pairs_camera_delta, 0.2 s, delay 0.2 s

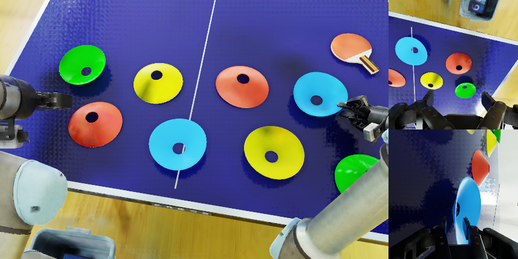R 506 -69 1118, -50 -27 82, -39 -78 -49, 34. L -325 -56 723, 1 -1 100, -100 2 1, 88. Camera 1023, -3 -47 -88

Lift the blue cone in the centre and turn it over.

R: position x=-5 y=-3 z=+6 grip=-33
